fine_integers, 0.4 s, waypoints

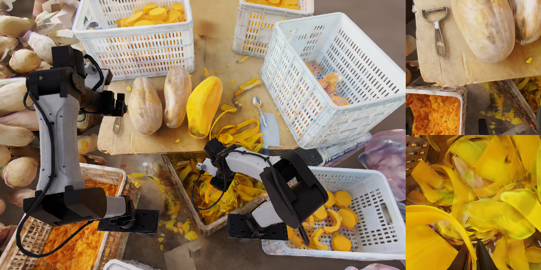R 153 -102 368, -4 4 -100, 88 -48 -5, 7. L 276 274 672, 44 -2 -90, -1 -100 1, 98. Camera -126 -32 1214, 51 1 -86, 5 -100 1
15265,-10152,36787,-26555,-15765,150,653,27613,27369,67189,30417,-172,7139,9820

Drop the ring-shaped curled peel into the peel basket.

16922,-7588,29267,-27122,-15265,-677,479,27611,27369,67189,30417,-173,7138,9820
